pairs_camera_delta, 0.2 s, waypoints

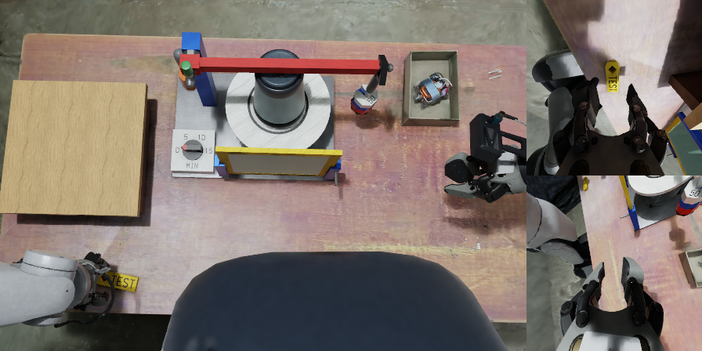R 314 10 833, -77 21 61, 22 -80 55, 30. L -324 204 979, 0 16 99, 19 -97 16, 45. Camera 1067, 0 -17 -98

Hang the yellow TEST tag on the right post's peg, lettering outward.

R: position x=+0 y=+0 z=+1 rotation rx=+0.5 ry=-0.3 rz=-0.4 grip=-1 | L: position x=-1 y=+6 z=+22 rotation rx=-0.5 ry=-0.1 rz=+0.3 grip=+1
